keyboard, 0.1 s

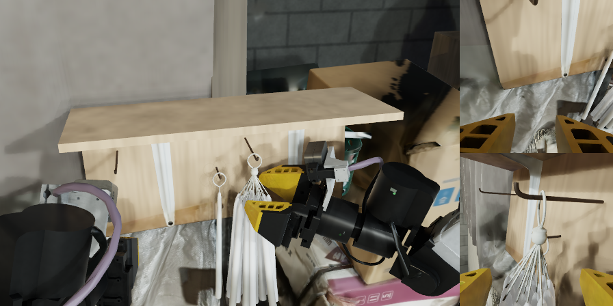R 43 342 548, -93 -20 30, 32 -8 94, 64. L -149 348 440, 6 26 96, 100 1 -7, 29. Camera 478, 0 45 89, 100 0 0

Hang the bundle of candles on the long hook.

R> d11 f1 s3 l1
